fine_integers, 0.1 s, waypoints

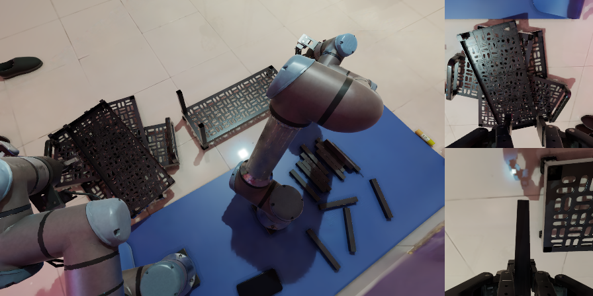R 512 -707 176, 60 -10 -79, 12 99 -4, 22. L 377 290 421, 45 2 -89, 1 100 3, 36. Camera -2 24 1003, 34 -20 -92, -51 -86 0
51200,-70668,17620,1308,24811,-947,2153,37745,29006,42144,259,26708,341,3619

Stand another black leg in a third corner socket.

60268,-70930,20274,362,22087,-289,39,37745,29006,42147,259,26708,341,3645
